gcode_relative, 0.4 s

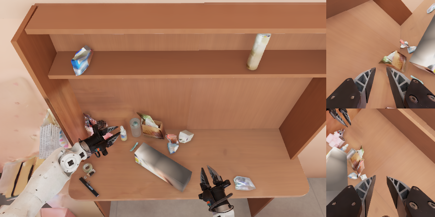R 430 -197 228, 97 24 2, 15 -68 72, 26. L 616 200 251, 67 -71 -22, -51 -23 -83, 27. Camera -1 -2 1178, 63 -1 -78, -1 -100 1

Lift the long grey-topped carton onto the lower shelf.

T1 G91 G1 X-28.0 Y24.5 Z-73.5 A-20.6 B1.6 C-4.0 S25.7
T2 G91 G1 X-7.1 Y-11.7 Z-84.0 A10.7 B-9.5 C-11.4 S25.7
